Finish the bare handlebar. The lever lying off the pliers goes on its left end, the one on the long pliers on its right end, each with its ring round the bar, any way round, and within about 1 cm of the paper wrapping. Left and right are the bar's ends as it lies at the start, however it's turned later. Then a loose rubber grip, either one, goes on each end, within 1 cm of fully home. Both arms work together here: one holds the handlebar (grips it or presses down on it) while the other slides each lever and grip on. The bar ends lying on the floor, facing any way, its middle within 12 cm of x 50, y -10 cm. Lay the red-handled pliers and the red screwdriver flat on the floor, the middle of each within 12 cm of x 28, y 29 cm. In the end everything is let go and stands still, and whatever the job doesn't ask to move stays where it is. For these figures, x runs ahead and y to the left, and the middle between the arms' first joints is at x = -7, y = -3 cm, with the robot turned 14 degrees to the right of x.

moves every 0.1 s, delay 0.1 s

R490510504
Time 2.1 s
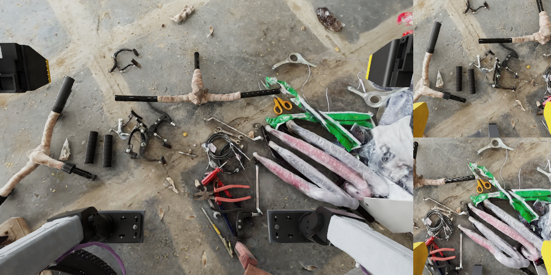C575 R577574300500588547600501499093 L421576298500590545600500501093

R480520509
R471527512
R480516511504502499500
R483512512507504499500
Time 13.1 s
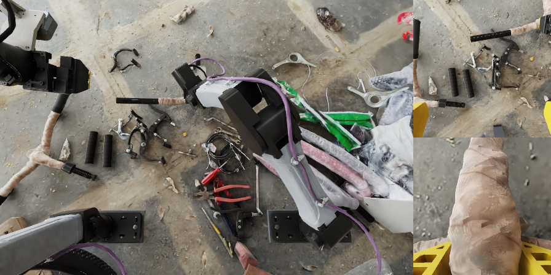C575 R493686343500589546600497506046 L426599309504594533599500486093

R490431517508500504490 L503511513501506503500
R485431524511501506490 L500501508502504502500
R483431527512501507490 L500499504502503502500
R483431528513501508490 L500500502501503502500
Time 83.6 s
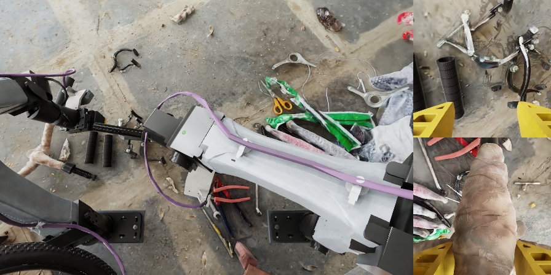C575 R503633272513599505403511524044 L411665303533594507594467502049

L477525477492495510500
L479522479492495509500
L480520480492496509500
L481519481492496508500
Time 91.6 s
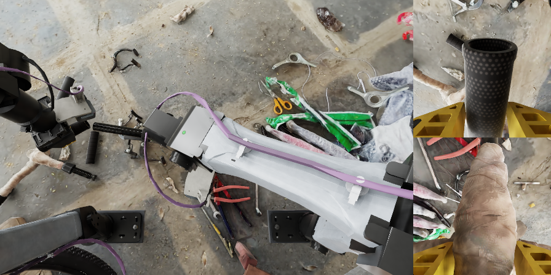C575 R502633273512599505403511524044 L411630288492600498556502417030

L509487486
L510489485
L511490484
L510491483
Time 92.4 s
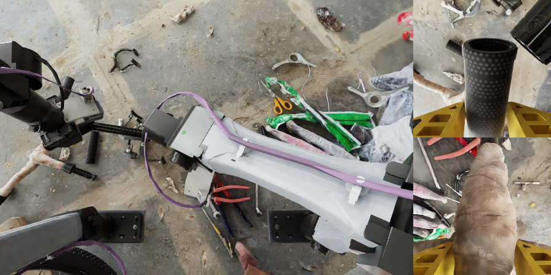C575 R502633273512599505403511524044 L415629288492600499554504416030

L502491484498499502490
L501492486
L501495490
L501499493
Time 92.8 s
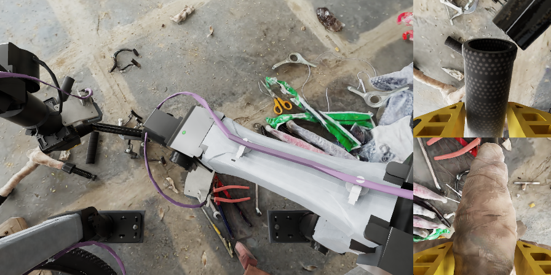C575 R502633273512599505403511524044 L415626285490599499555504416030

L500501497
hold
hold
hold
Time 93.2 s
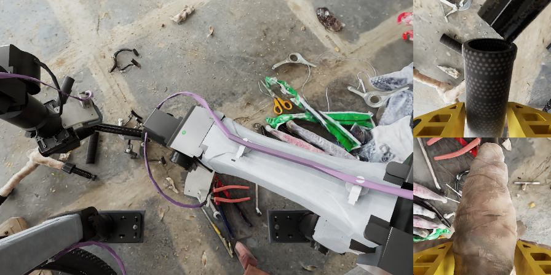C575 R502633273512599505403511524044 L415627284490599497555503417030

hold
L499497497500498502490
L497494494499495504490
L498494494499496503490
L499495495500497502490
L499496498
L500497500
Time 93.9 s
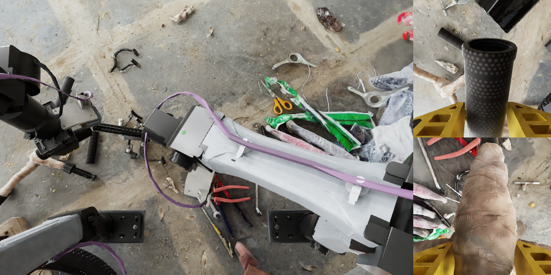C575 R502633273512599505403511524044 L415626282488599495558504418030

L500498500
hold
hold
hold
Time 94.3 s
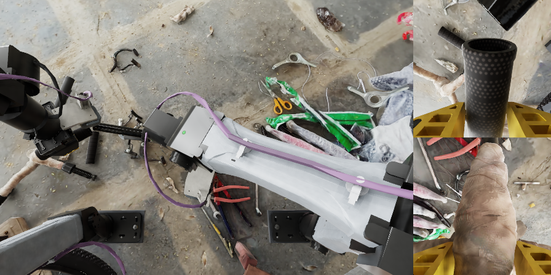C575 R502633273512599505403511524044 L415625282487599495558504419030

hold
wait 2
L500495502500500502490
L501491502501501503490
L500491503
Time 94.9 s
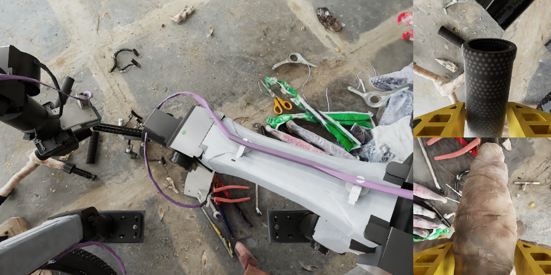C575 R502633273512599505403511524044 L415625281486599495558504418030

L499492504
L498493505
L498494506
L498494506
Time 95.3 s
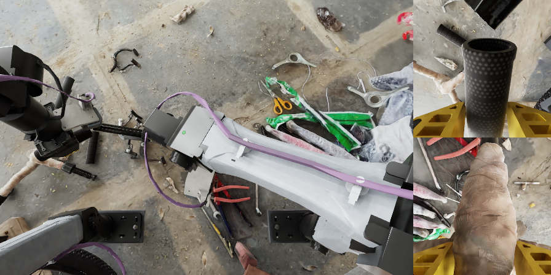C575 R502633273512599505403511524044 L415625281485599494557504418030

L498494506
L498495505
L499498503
hold
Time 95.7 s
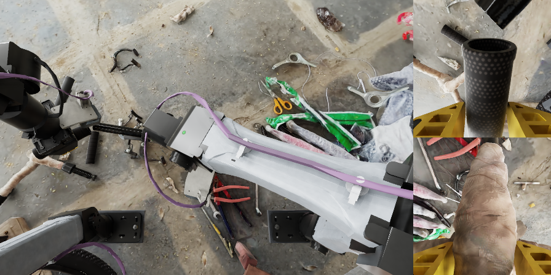C575 R502633273512599505403511524044 L415623282485599496557506418030

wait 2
L502501500
L504503499499499499490
L506505499
L508506498500499498490
L507506499
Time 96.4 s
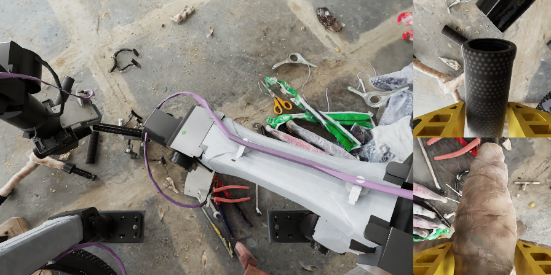C575 R502633273512599505403511524044 L416623283485599497558506419030

L506506500
L506506503
L506506506
L506506507
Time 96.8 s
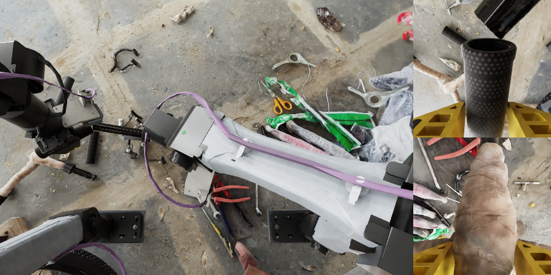C575 R502633273512599505403511524044 L417623283484599497558507419030

L506507509
L506507512
L506507513
L506507510
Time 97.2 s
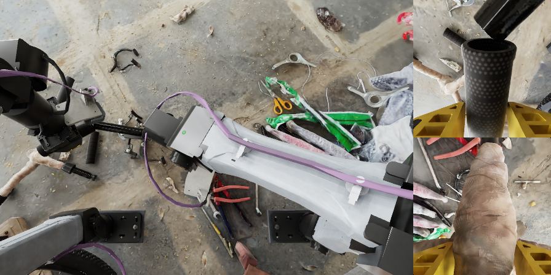C575 R503633273513599506404511525044 L418623285484599497558507419030

R499500498 L505507508
R498500498 L504507506
R498500498 L504507506
R498500498 L504507506
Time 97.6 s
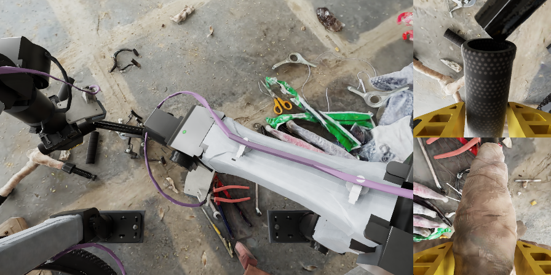C575 R503633273513599506404511526044 L418623285484599496558507419030

R499500498 L504507506
R498500498 L504506506
R498500498 L504504506
R499500498 L503502506
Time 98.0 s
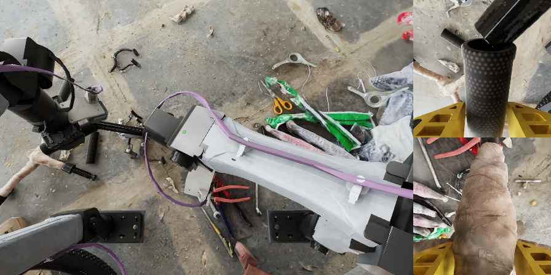C575 R503633273513599506404511525044 L418624285484599494558504419030

R499500498 L503501506
R498500498 L503501505
R499500498 L502501504
R498500499 L502500504
L502500503
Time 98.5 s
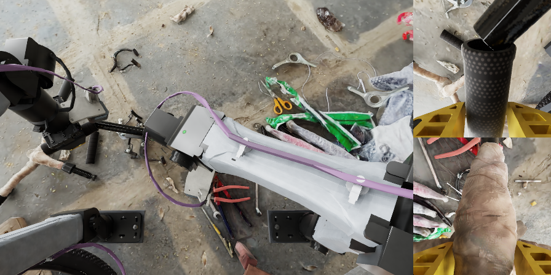C575 R503633273513599506404511525044 L418625285485599494558504419030

L501500503
L501500502
hold
hold
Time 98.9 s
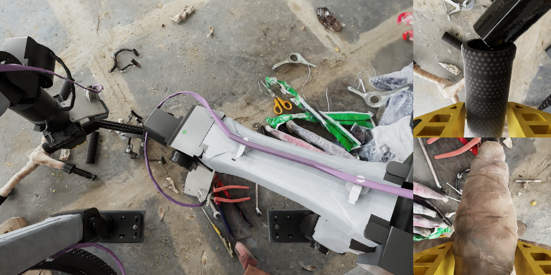C575 R503633273513599506404511525044 L419625286486599496558505419030

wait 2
L500500501499505500490
L500500504498510500490
L498500507497517500490
L497500509497523500490
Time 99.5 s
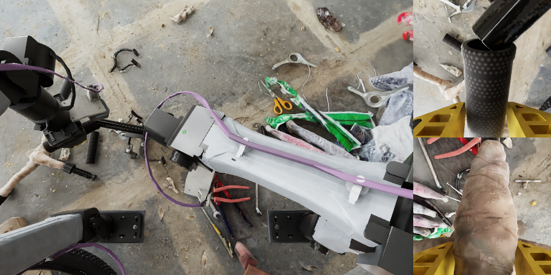C575 R503633273513599506404511525044 L419625287486599495555504416030

L496500509496527500490
L496500509496528500490
L496500509496529500490
L496500509496529500490
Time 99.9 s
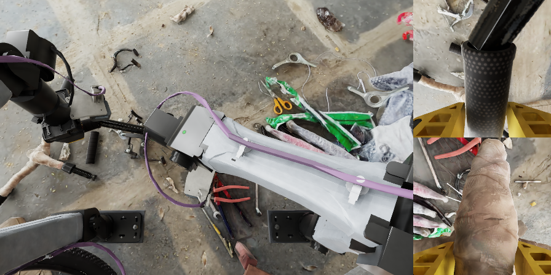C575 R503633273513599506404511525044 L418625290486599496534501406030

L496500509496529500490
L497501509496530500490
L497501509496530500490
L498501509496530501490
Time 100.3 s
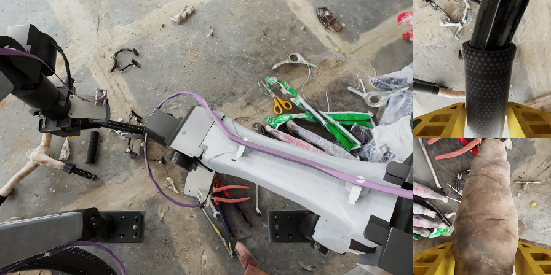C575 R503633273513599506404511524044 L418625293487599496509498400030

L499501505497522501490
L499501501498515501490
L499500498498509502490
L500501495498506502490
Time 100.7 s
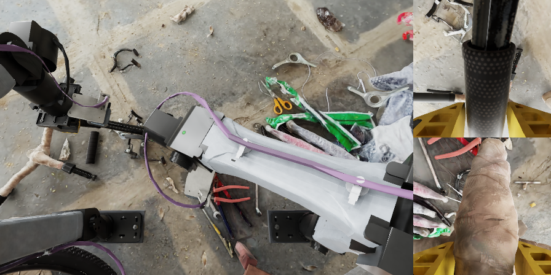C575 R503633273513599506403511524044 L419625295487599497494497400030

L502501494498504501490
L503501492498503501490
L504502491498503501490
L505502490498502501490
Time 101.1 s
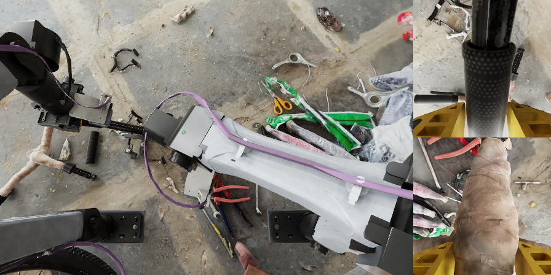C575 R503633273513599506403511524044 L420625296487599498491497400030

L503502489
L501502489
L499502489
L498502488
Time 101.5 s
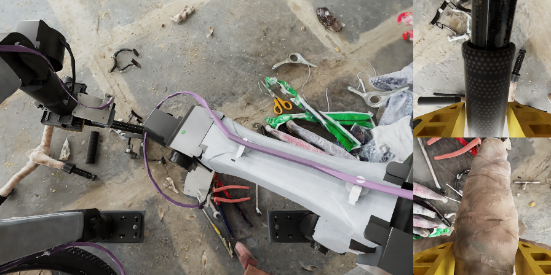C575 R502633273513599506404511524044 L421625296487599499490497401030

L498502488
L498502488
L498501490
L498500493
L498499494
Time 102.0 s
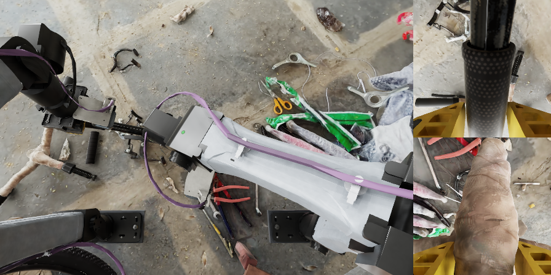C575 R502633273513599505403511523044 L422626295487599498490497401030

L498500495
L498500496
L498500496
L498500497
